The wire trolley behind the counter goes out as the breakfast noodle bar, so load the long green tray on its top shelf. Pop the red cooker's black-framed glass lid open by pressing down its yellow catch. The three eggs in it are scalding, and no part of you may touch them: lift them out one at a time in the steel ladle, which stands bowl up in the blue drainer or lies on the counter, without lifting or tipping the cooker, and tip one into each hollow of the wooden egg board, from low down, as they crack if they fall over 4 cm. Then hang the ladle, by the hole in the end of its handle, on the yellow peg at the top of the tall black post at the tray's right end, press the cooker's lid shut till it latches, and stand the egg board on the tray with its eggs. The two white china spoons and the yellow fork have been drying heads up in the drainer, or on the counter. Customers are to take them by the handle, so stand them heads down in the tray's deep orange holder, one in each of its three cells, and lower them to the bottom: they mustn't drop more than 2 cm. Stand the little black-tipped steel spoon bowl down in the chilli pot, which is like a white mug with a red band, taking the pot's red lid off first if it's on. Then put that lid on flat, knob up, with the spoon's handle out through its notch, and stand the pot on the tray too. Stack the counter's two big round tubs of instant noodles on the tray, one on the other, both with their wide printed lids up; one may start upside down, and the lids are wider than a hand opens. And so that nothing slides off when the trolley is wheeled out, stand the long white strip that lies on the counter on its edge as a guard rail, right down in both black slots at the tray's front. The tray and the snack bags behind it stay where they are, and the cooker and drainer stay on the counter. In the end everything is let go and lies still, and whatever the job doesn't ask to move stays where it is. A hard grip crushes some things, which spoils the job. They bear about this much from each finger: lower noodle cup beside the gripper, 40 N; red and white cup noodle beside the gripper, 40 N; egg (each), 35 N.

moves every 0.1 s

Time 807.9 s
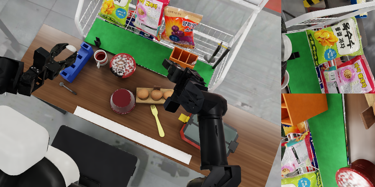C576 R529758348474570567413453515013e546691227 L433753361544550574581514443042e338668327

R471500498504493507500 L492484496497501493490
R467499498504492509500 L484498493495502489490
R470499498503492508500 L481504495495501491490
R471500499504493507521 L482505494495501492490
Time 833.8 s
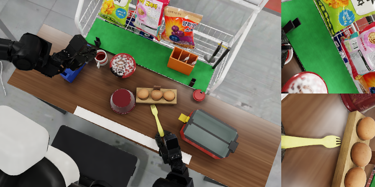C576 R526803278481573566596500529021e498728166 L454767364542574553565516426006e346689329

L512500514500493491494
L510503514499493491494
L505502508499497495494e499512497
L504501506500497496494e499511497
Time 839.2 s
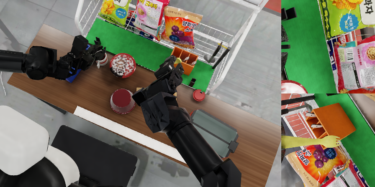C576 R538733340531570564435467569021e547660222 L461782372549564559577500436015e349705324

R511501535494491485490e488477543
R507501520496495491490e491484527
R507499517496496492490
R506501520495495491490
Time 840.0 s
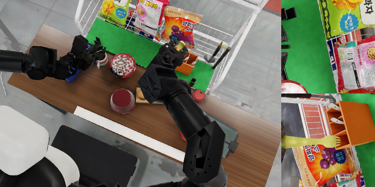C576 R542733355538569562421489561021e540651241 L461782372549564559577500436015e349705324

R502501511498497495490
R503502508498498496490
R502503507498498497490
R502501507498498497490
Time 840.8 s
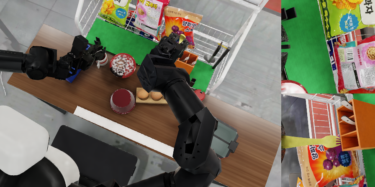C576 R543733362541567562417500556021e536649248 L461782372549564559577500436015e349705324

R500502499
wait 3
R500507500 L493490491
R500513500 L485481482
R500514500 L484478482
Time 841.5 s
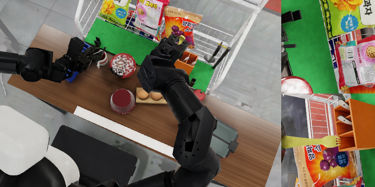C576 R543736361541568561417500556021e536651249 L457778368549565558577500436015e345703324

R500517500 L492487491
R500520500 L498495498
R500524499 L498499502
R500524499 L498499502
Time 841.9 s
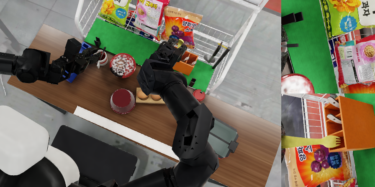C576 R543744361541568561417500556021e536655251 L456776366549564559577500436015e343702323

R500528500 L499499501
R501532500
R501523499
R501519499
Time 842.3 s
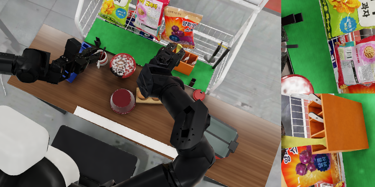C576 R543754361541568561417500556021e535660254 L456776366549564559577500436015e343702323

R500516502
R500520500
R501516500
R501512500
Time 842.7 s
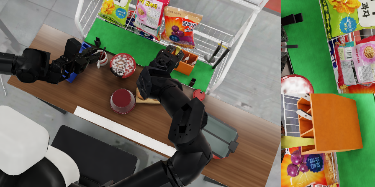C576 R543761361541568561417500556021e535664256 L456776366549564559577500436015e343702323

R500506500
R500505500
R500506501
R500508501
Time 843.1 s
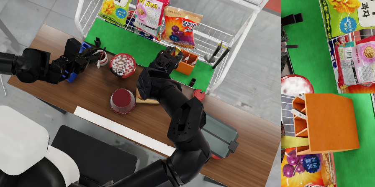C576 R543763361541568561417500556021e535665257 L456776366549564559577500436015e343702323

R501508501
R501507501
R500505500
R500502500500500500514
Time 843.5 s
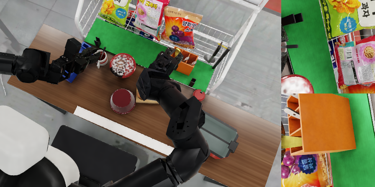C576 R543766361541568561417500556021e534667258 L456776366549564559577500436015e343702323

R500500501500500500511
R500499501500500500508
hold
hold
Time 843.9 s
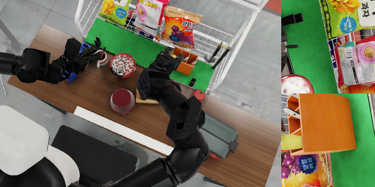C576 R543766361541568561417500556030e534667258 L456776366549564559577500436015e343702323

hold
hold
hold
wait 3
R496489494
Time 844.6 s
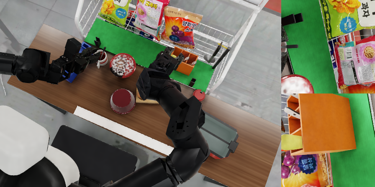C576 R543766361541568561417500556030e534667258 L456776366549564559577500436015e343702323

R492478488
R491472485
R491473483
R503484477497498502500
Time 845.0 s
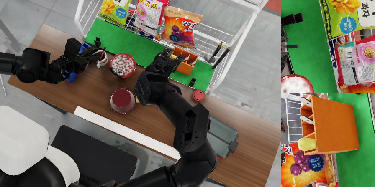C576 R541755355540568561417500555030e538660250 L456776366549564559577500436015e343702323

R514494472495496503500
R523498469495497502500
R522498470495497502540
R522499471495497502540
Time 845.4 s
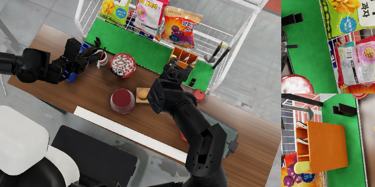C576 R549754343535574557414501551047e542656238 L456776366549564559577500436015e343702323

R523499472495497502538
R523502471494497503520
R525503471494497502509
R525503473495497502500
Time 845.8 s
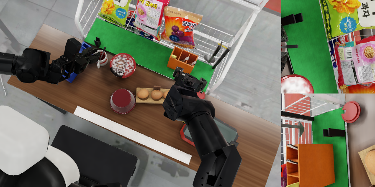C576 R557756332529580553411501546075e545655228 L456776366549564559577500436015e343702323

R520515477495497503500
R518524480495497503500
R516531480494497502500
R515534481494497502500
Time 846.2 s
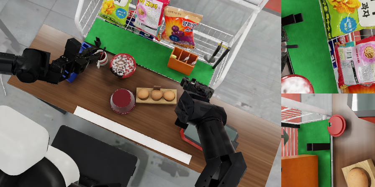C576 R563763325523584549409501542076e545656226 L456776366549564559577500436015e343702323

R513535483494497503500
R512533484494497502500
R509522489496498501500
R506518491497499501500
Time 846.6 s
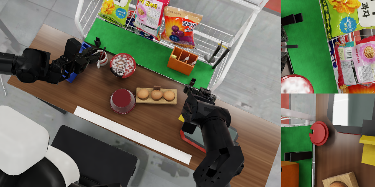C576 R566774320518588545407500538076e545659230 L456776366549564559577500436015e343702323

R506517492497498501500
R506518491497498501500
R506515492
R504513493498499500500
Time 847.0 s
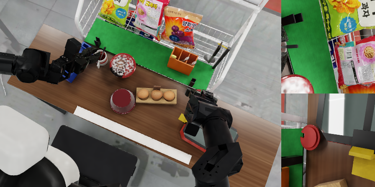C576 R568780318516589542407500536076e545661232 L456776366549564559577500436015e343702323

R503510495
R503509496498499501500
R502509495
R503509495
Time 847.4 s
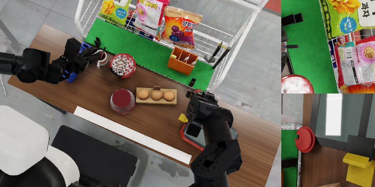C576 R569783317514590541406499534076e545662234 L456776366549564559577500436015e343702323

R502509495498499500500
R502506497
R501503498
R500502498
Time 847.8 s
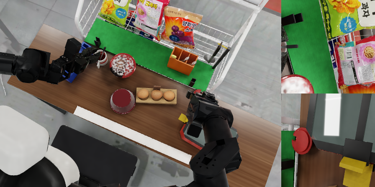C576 R570784316514591540406500534076e545663235 L456776366549564559577500436015e343702323

R500502498
R500502498
R500502498
R500502498
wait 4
R502514504
R504527508
R503524507
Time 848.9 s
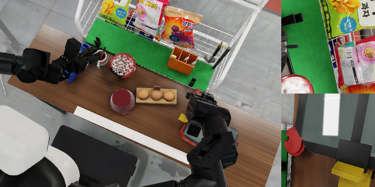C576 R571791317514591539406500533076e544666239 L456776366549564559577500436015e343702323

R504519507500501500494
R503517509501501500494
R502517507501501500495
R502514505
